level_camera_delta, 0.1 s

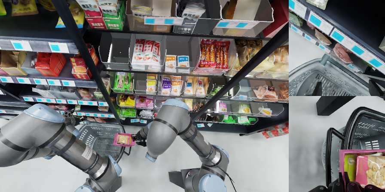R -74 1086 202, -52 84 -15, -86 -52 5, 5. L -543 1045 359, 5 93 37, 83 -24 50, 75. Camera 1622, 1 86 52, 100 -1 0

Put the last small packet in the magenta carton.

R499499500500500492495 L414544562526521530499
